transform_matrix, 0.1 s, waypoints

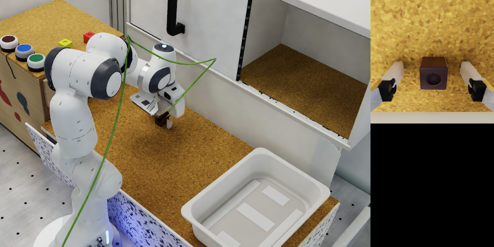R 439 109 19, 0 0 -100, -4 -100 0, 81. Camera -648 -904 1277, 59 48 -65, 67 -74 6
matrix: 0.999 -0.038 -0.002 0.439 -0.038 -0.999 0.004 0.109 -0.002 -0.004 -1.000 0.019; gripper: 0.081

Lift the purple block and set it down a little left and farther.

matrix: 0.999 -0.037 0.001 0.439 -0.037 -0.999 0.002 0.108 0.001 -0.002 -1.000 0.019; gripper: 0.041
